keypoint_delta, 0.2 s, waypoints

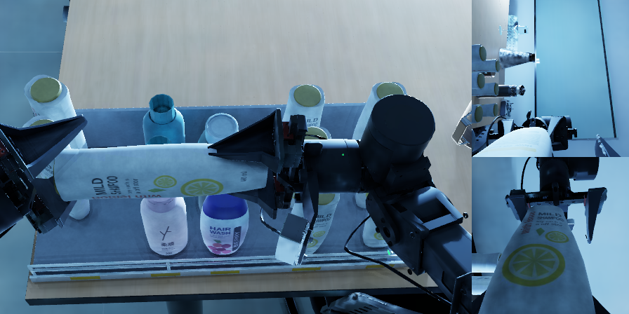R 3 543 320, -100 1 -3, -1 -100 2, 59. L -139 523 329, 76 -4 64, 1 -100 -8, 84. Camera 872, 3 85 52, 100 -4 0

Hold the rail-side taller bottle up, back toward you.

R500494501499454516502535512 L504506498510502492509512485
